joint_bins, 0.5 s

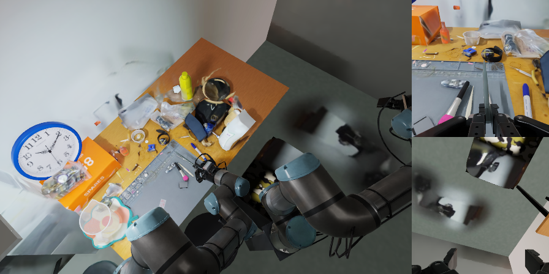R joints 2 -95 93 -106 -70 -41, 241 -821 413, 35 -28 -89, 68 73 4, 88. L joints 16 -63 115 -130 -38 72, 470 -73 66, 72 35 -60, 46 -89 3, 10. Camera 95 60 1266, 38 -19 -91, -44 -90 0

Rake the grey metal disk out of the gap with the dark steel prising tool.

128 128 128 128 128 128 255 155 150 82 155 135 62 0
